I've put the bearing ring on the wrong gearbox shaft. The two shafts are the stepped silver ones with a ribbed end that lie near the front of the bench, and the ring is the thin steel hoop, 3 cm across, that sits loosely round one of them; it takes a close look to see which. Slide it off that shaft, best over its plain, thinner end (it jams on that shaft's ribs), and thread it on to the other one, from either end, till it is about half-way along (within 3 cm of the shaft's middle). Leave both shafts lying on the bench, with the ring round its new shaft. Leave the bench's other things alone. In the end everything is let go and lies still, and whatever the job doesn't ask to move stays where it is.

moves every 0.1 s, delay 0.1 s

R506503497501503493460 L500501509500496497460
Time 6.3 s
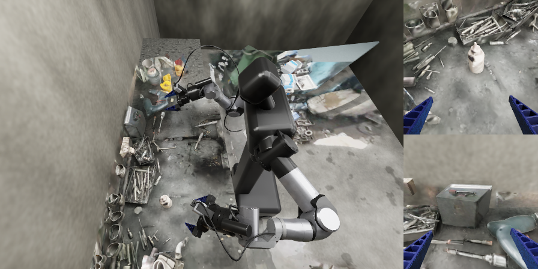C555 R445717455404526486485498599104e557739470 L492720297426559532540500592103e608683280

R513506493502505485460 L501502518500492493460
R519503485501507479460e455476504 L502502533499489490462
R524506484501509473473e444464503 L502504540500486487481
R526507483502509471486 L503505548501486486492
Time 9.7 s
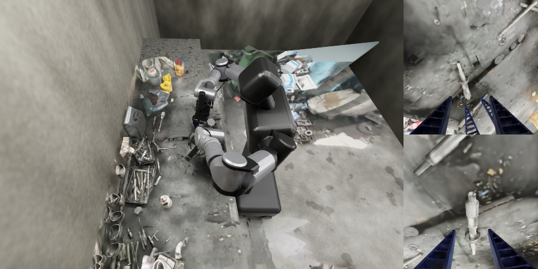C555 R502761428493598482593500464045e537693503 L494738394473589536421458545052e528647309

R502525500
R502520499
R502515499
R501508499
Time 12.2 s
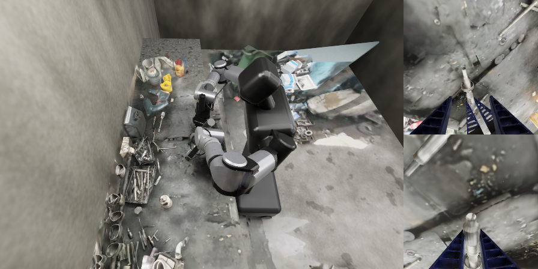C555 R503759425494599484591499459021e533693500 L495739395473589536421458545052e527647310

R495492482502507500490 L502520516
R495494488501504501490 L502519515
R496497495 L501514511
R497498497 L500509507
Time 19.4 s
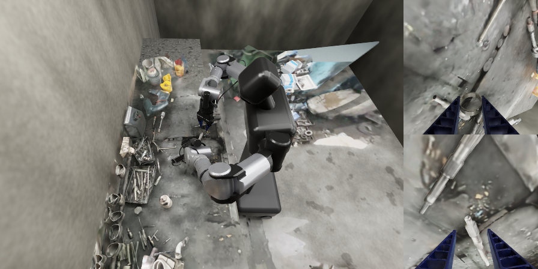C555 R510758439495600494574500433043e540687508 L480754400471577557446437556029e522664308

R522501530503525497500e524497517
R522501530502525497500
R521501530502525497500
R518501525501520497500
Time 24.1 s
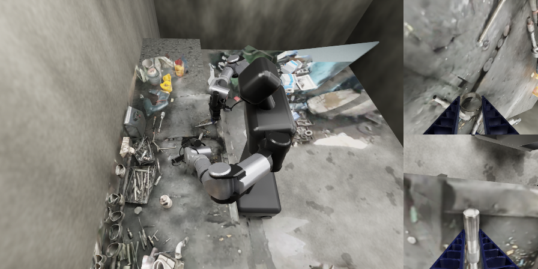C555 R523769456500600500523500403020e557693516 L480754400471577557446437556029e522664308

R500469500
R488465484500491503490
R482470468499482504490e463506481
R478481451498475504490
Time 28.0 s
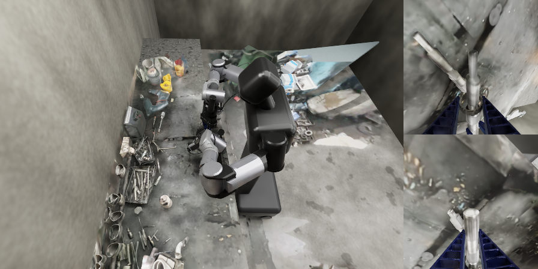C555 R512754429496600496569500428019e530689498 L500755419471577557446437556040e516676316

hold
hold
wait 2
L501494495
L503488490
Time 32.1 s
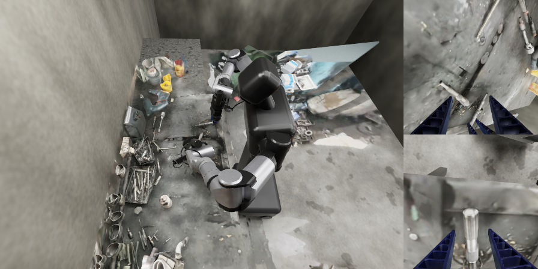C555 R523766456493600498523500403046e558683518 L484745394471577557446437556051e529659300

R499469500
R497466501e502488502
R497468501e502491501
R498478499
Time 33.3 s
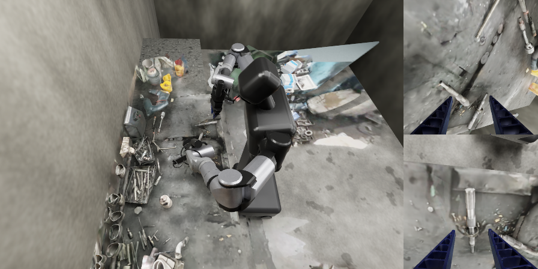C555 R523749456494600498523500403046e558676519 L484745393471577557446437556051e529659300

hold
hold
hold
hold
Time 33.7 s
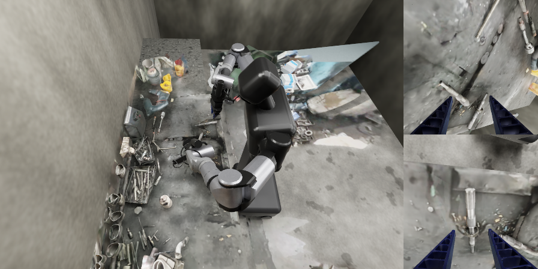C555 R523749456494600498523500403046e558676519 L484745393471577557446437556051e529659300

hold
hold
hold
hold
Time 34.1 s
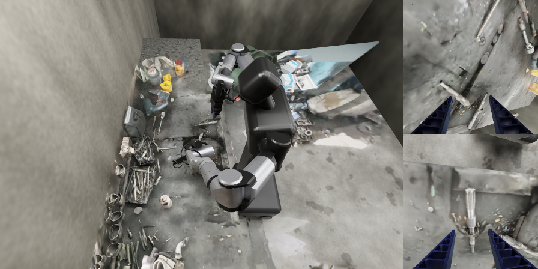C555 R523749456494600498523500403046e558676519 L484745393471577557446437556051e529659300

done
